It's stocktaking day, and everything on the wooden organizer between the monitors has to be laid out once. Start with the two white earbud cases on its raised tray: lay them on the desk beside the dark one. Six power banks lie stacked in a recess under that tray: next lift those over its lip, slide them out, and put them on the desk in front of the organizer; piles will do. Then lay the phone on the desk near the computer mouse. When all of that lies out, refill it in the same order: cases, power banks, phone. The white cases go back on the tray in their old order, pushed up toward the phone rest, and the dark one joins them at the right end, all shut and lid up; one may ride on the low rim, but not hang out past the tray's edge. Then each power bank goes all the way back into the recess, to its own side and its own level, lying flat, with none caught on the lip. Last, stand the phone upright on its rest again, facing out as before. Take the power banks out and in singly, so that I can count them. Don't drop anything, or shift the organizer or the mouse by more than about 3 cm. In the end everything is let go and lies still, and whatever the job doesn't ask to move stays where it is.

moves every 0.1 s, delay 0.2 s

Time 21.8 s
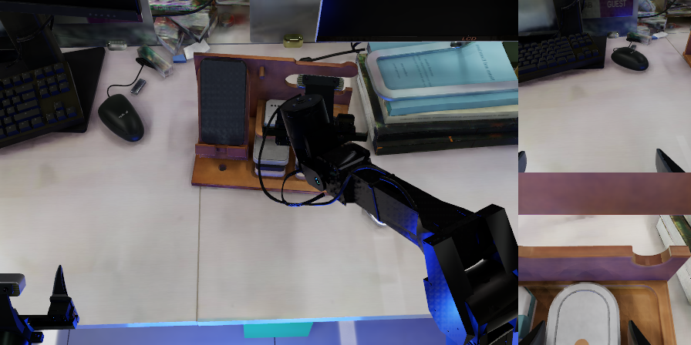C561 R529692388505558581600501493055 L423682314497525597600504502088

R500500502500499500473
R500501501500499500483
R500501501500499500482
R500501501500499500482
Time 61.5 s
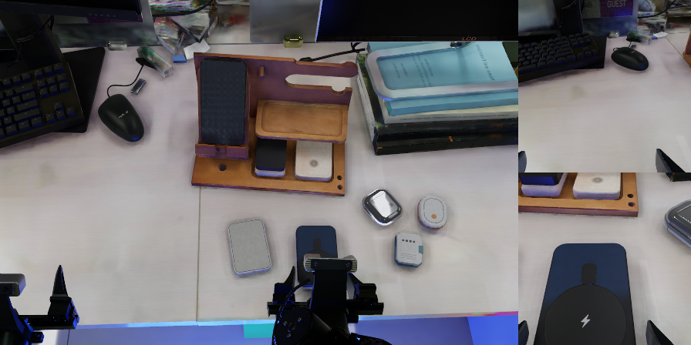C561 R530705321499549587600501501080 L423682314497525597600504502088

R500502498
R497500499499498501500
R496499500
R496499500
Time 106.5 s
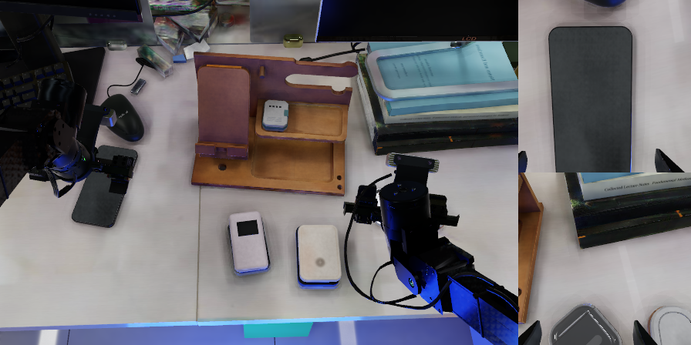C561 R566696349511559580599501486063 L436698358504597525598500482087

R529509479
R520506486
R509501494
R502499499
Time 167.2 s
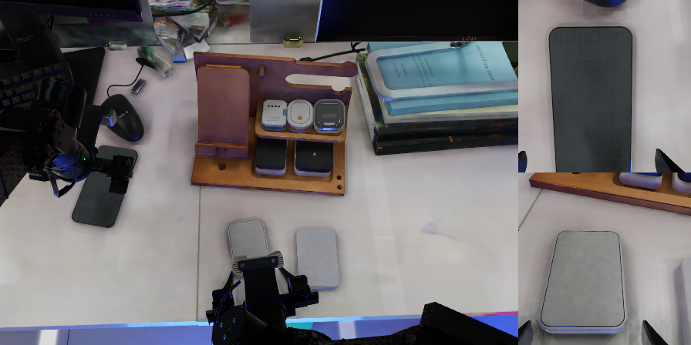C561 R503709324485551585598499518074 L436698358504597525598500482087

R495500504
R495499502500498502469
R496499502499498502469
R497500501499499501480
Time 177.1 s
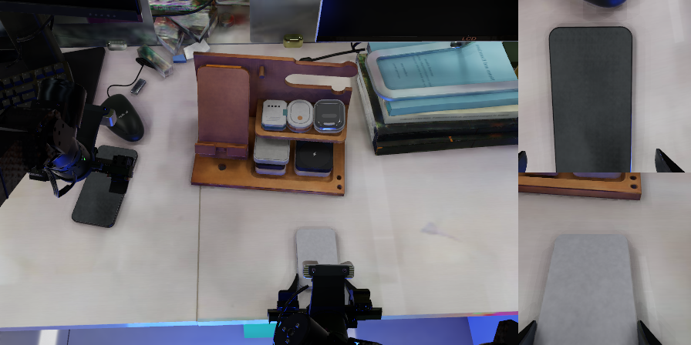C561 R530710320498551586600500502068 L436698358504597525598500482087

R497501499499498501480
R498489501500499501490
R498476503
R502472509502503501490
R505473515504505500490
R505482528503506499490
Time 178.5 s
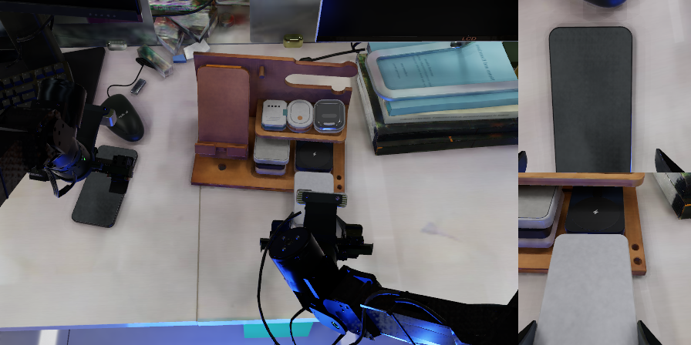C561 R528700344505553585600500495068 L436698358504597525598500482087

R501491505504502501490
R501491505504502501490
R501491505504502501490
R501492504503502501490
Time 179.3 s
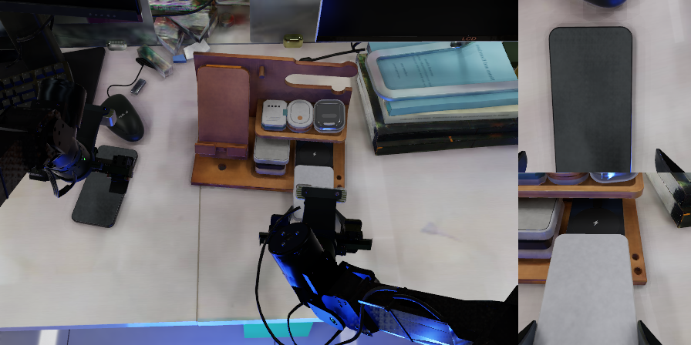C561 R528698345505550586600501494068 L436698358504597525598500482087

hold
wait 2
R500502510499500500490
R500504520498499500490
R499504531498498500490
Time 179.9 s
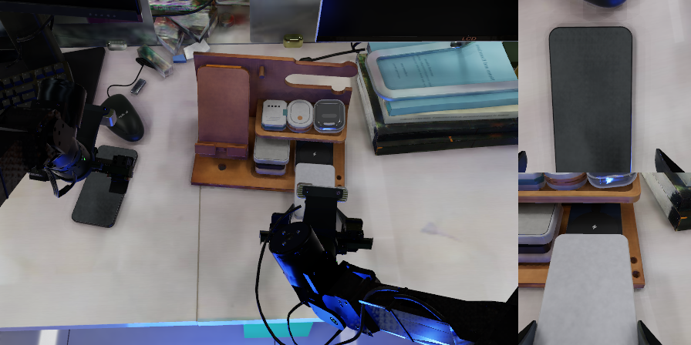C561 R528698346506550587600500493068 L436698358504597525598500482087

R498504535498497501490
R498502536499497501490
R498501535
R497500532
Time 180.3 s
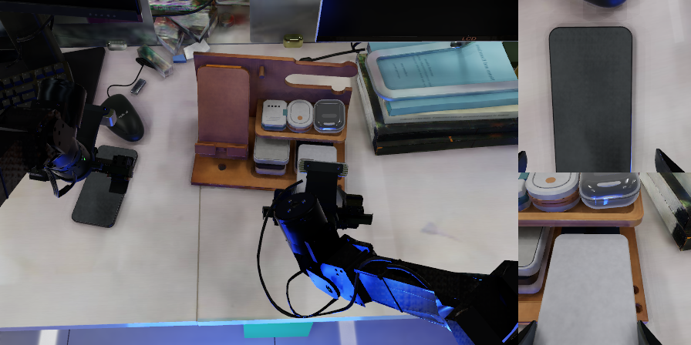C561 R530699359507551586600500492068 L436698358504597525598500482087

R497500529499497502490
R497501523499497502490
R497502518
R496506510
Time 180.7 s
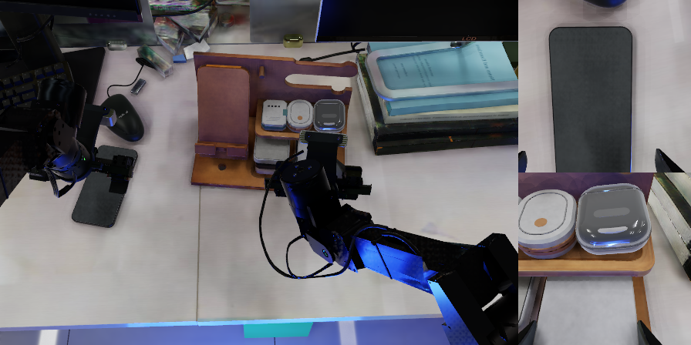C561 R531698370506551586600501492068 L436698358504597525598500482087

R495509505
R495507502
R495502502
R495500502501498502514
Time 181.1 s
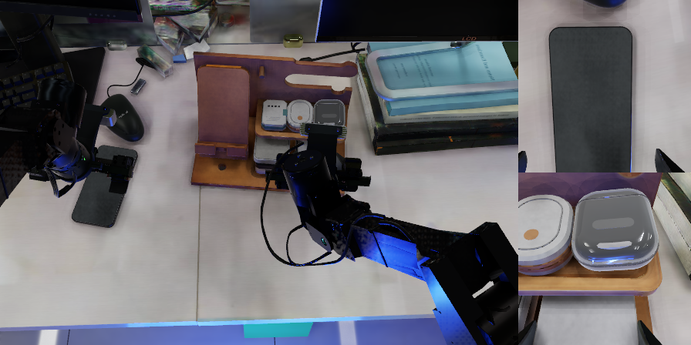C561 R531700372506552585600500493068 L436698358504597525598500482087

R495501501500498501507
R496502500
R497506498
R497506498
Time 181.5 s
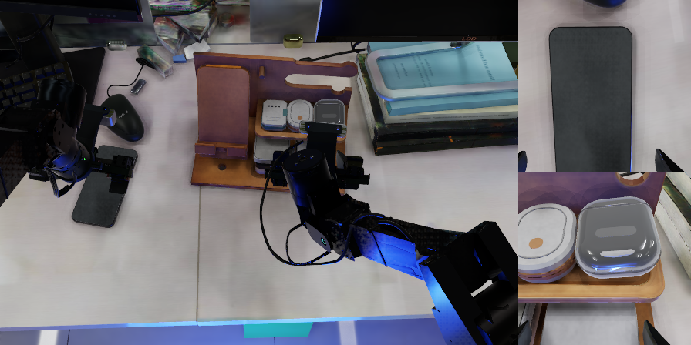C561 R530699373506550587600501493075 L436698358504597525598500482087

R497505498
R498504499
R500502499499500500500
R501501499500501500500
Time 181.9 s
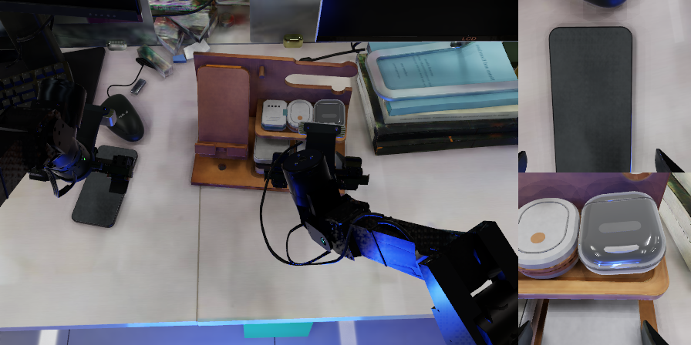C561 R530700373505551586600501494075 L436698358504597525598500482087

hold
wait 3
R501496490501502500500 L500509502
R501492480 L500518505
R505487474 L499526506
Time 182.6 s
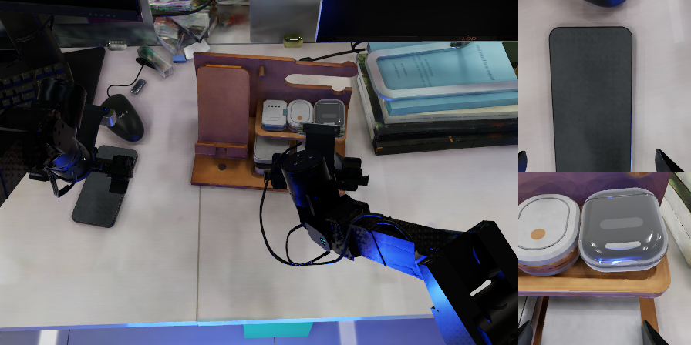C561 R530701372505552585600500494075 L437698359504597526598500482087

R511485473 L499527507
R523484470502499500513 L500521507
R530482467503497499513 L501517506
R533479466504496500507 L501515504
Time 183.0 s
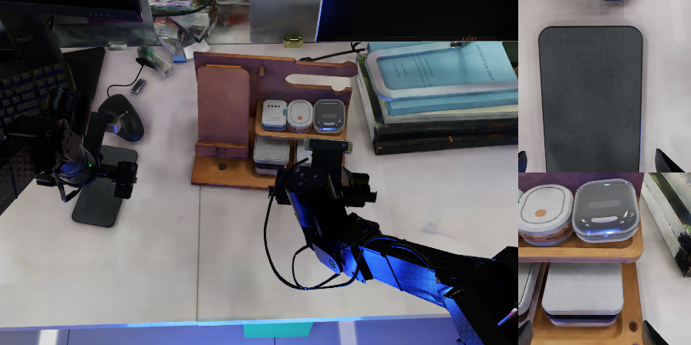C561 R534695360505551586600501494080 L436707361504597525598500482087

R533478465504496501500 L501514504
R534478464503496500500 L501510502
R535480463503497499500 L500506501
R534483463502497499500 L500503500499500500470
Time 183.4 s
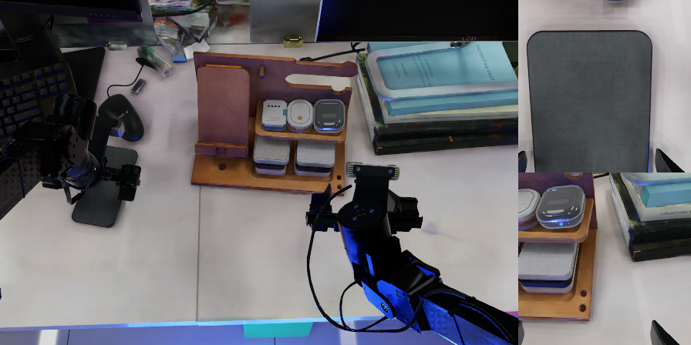C561 R548686347502546589600502497086 L436711362504597526598500482087

R532485465501496499500 L500503500499500500470
R524490473500496499500 L500495500499500501481
R516496480499497498500 L500488500500500501481
R507501489498498498500 L500485500500500500481
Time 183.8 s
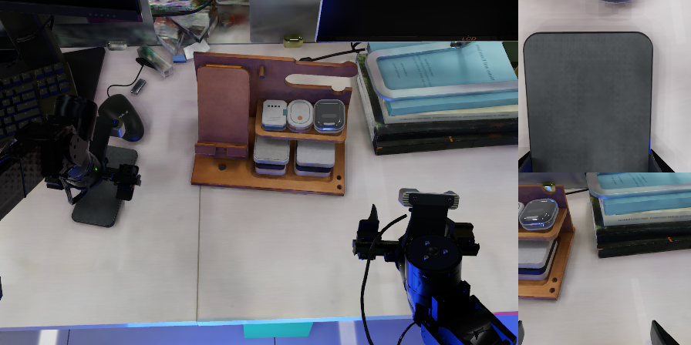C561 R561678334500541591600503499086 L437711362504597525598500482077

R502503496 L500483502
R499503499 L501486503
R499502499 L501491503
R499502499 L501494502
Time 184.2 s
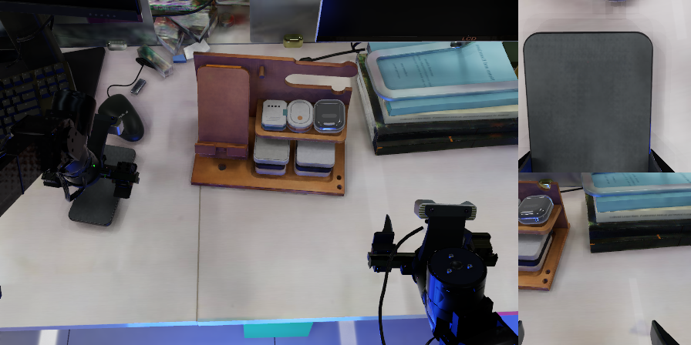C561 R563678332499542591600501500086 L436708362504597524598500482077

L501494503
L501494503
L501494503
L501495503
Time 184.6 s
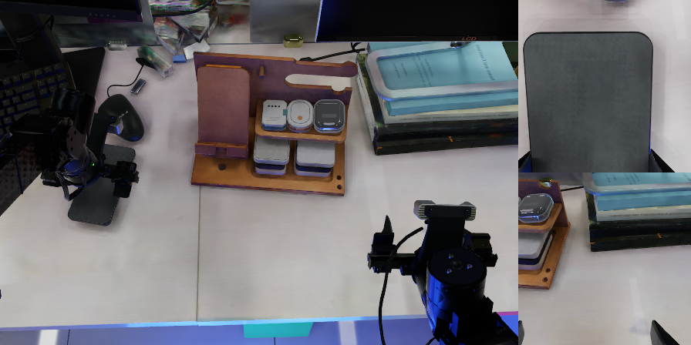C561 R563678331499542591600501501086 L436708361504597523598500482077

L501498502
hold
hold
L501487499
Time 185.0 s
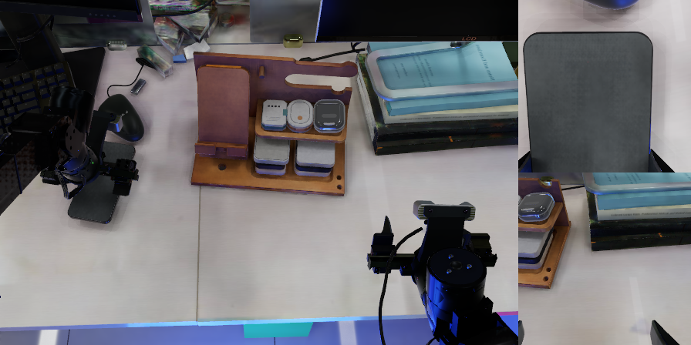C561 R563679331499542591600501501086 L436707362504597524598500482077

L501476497502500500490
L509467498506499499490
L515466500510498499490
L529471508517497498490
L538476516523496497490
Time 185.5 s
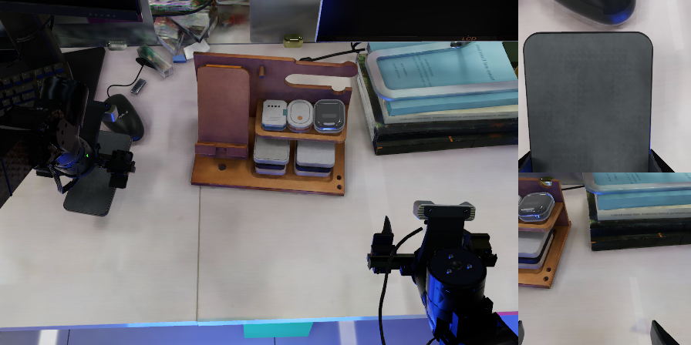C561 R563679331499542591600501501086 L439695362505595532599500483077

L546477523528496496490
L548475526532495495490
L548473527533495494490
L547471527533494493490
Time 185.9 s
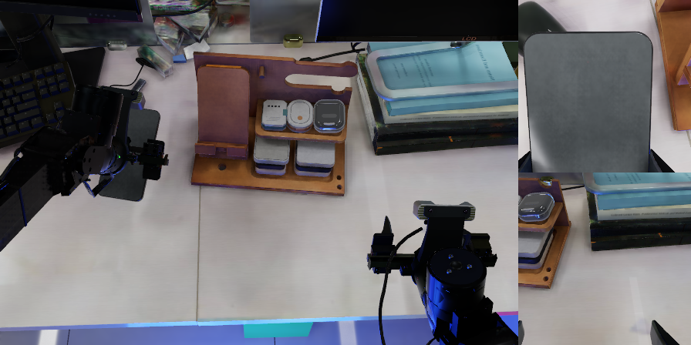C561 R563679331499542591600501501086 L457687367508580560599501485077

L547470526534494493490
L547470525534493493490
L543474521530494494490
L538474519528495495490
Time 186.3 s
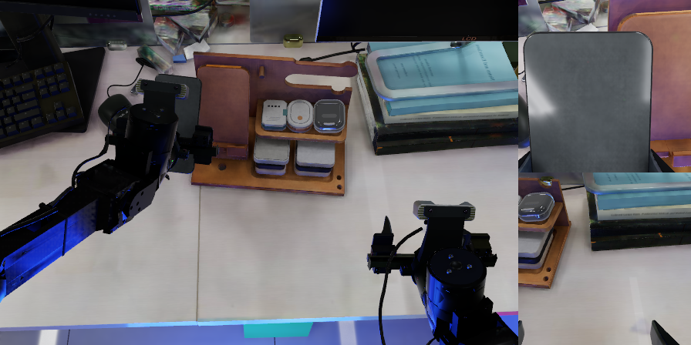C561 R563679331499542591600501501086 L476678376510549586599500488077

L526481519523495497490
L518487519518496498490
L508499521511496498490
L503508522506498498490
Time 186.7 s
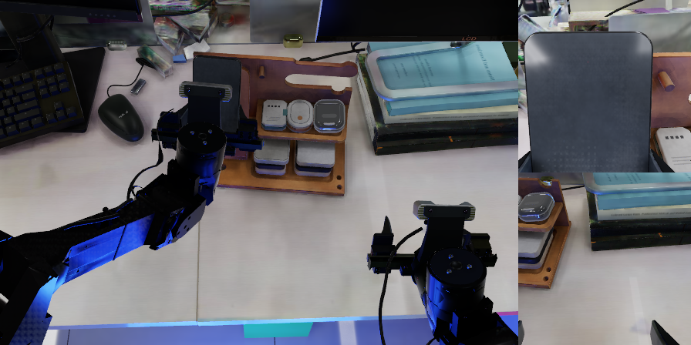C561 R563679331499542591600501501086 L489674382510525596600500490077

L500511515504498499490
L499510508503499499490
L499507503503499499490
L500507501503499499490
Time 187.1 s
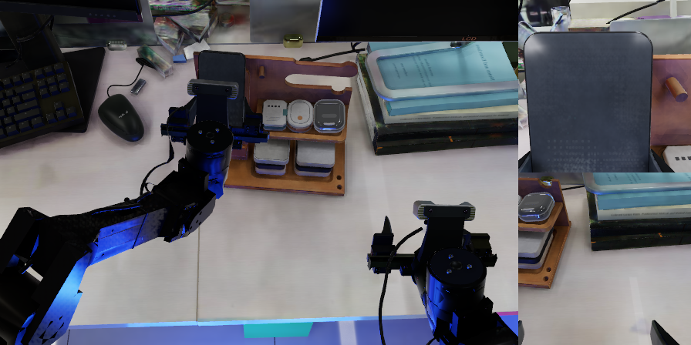C561 R563679331499542591600501501086 L489679388508522597600500492077

L500506501
L499503501
L499499500502499499514
L499498500502499499512
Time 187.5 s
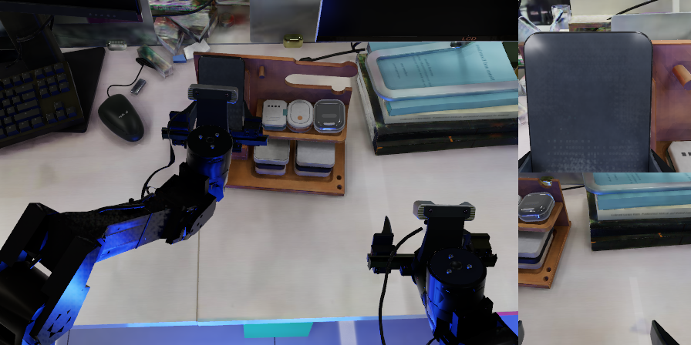C561 R563679331499542591600501501086 L490682388508521597600500492077

L499499500502499499509
L499502500
L499504500
L499505499
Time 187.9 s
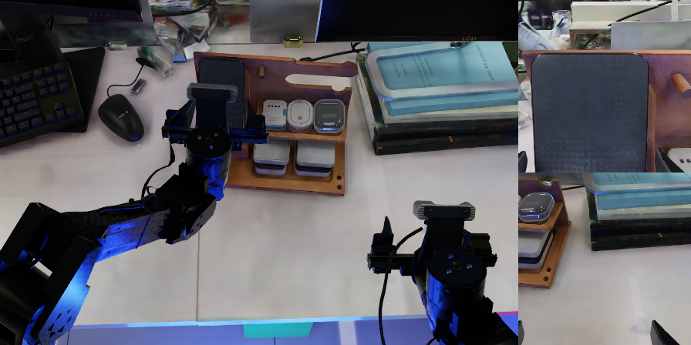C561 R563679331499542591600501501086 L490680388508518598600498492087

L500504499
L499502490
L498501480498500501500
L498497472
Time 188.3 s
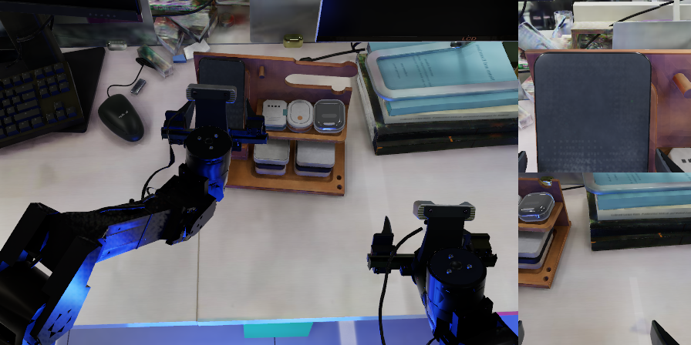C561 R563679331499542591600501501086 L489682387507520598600499493087

L498494470498501499500
L497497464
L495498460
L495499458
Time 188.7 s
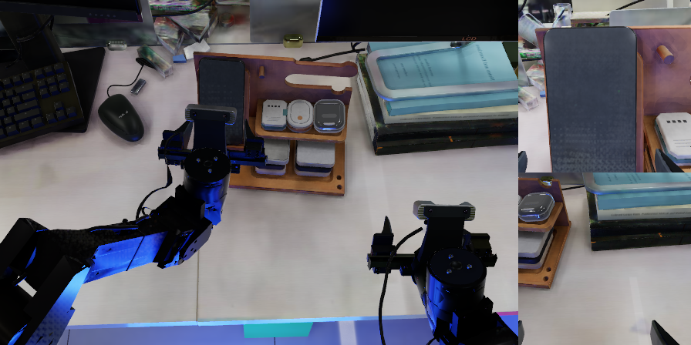C561 R563679331499542591600501501086 L489681375508523597600501491087

L495498458
L496497468
L497497478
L497498489
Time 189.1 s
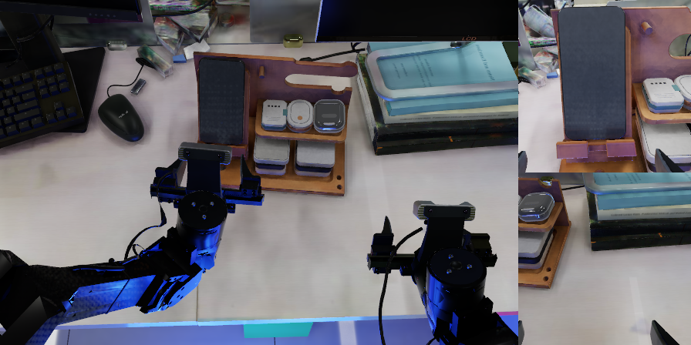C561 R563679331499542591600501501086 L488682358509523597600501490087

L497498497
L499498500
L499498500
L499498500
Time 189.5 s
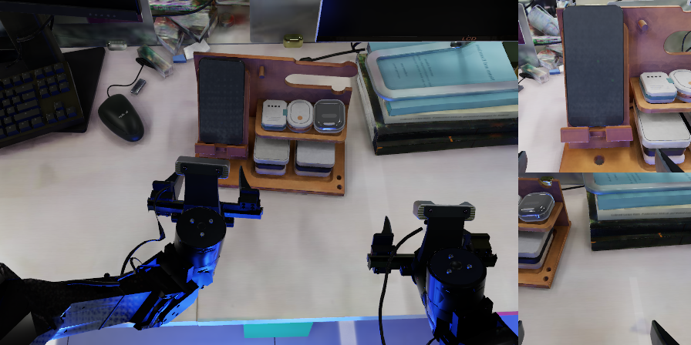C561 R563679331499542591600501501086 L487682356508522597600501491087

L499498500
hold
hold
hold
hold
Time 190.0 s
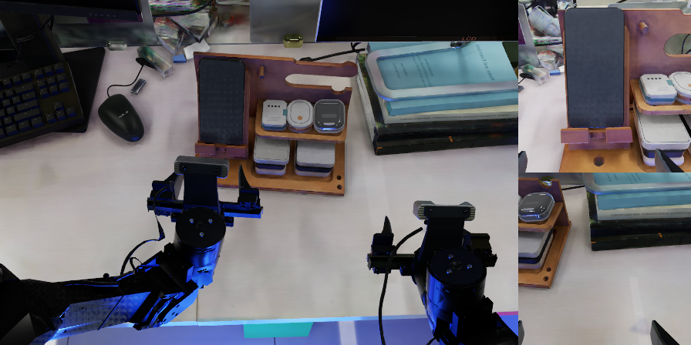C561 R563679331499542591600501501086 L487681356508522597600500492087

hold
hold
hold
hold
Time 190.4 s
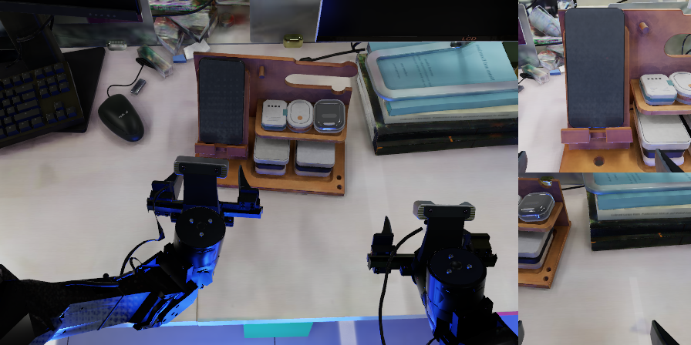C561 R563679331499542591600501501086 L487681356508522597600500492087

hold
hold
hold
hold
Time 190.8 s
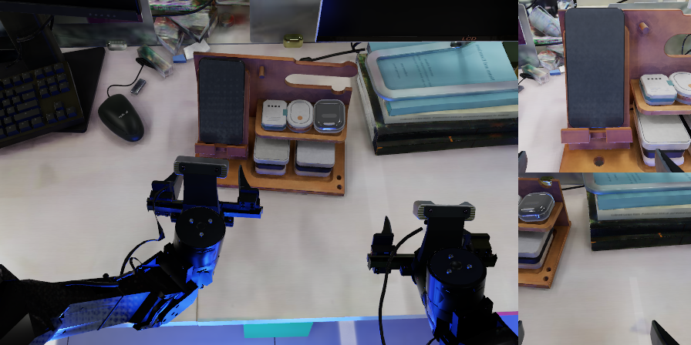C561 R563679331499542591600501501086 L487681356508522597600500492087

hold
hold
hold
hold
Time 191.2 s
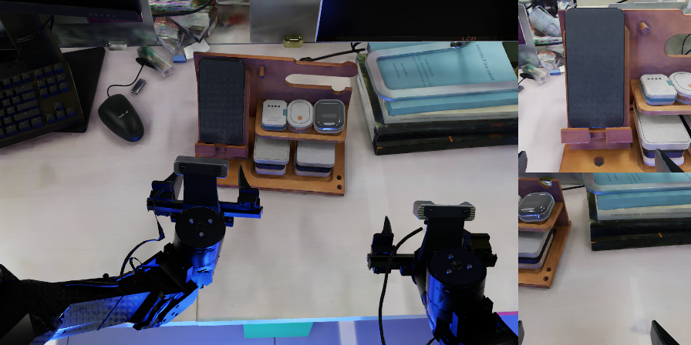C561 R563679331499542591600501501086 L487681356508522597600500492087

done
